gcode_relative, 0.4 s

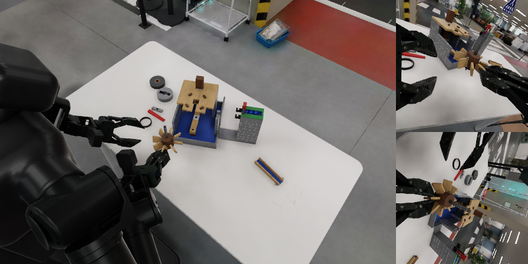R 315 -65 112, 85 33 -40, 48 -81 35, 6. L 324 68 89, 68 -50 -53, -68 -16 -72, 49. Camera 17 -490 976, 42 37 -83, 65 -76 -1

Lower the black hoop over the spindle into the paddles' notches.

T1 G91 G1 X0.3 Y-0.2 Z0.2 A0.0 B0.0 C0.0 S0.0
T2 G91 G1 X21.5 Y34.6 Z-14.2 A0.1 B15.5 C0.3 S59.7
